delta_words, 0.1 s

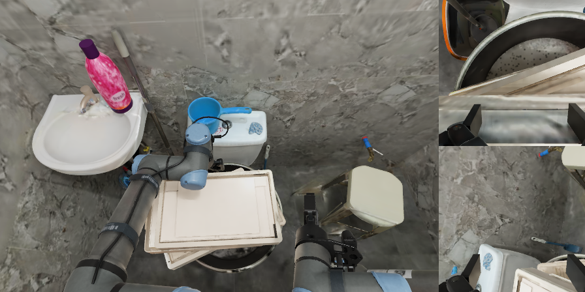R 245 686 170, 32 56 77, 19 75 -63, 87. L -88 899 368, 0 100 0, 100 0 4, 88. Camera 1649, -3 87 48, 100 4 0

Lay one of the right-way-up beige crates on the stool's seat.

R left 53 down 29 near 51 tipaway 2 ccw 1 tipleft 6 L left 10 up 2 near 29 ccw 5
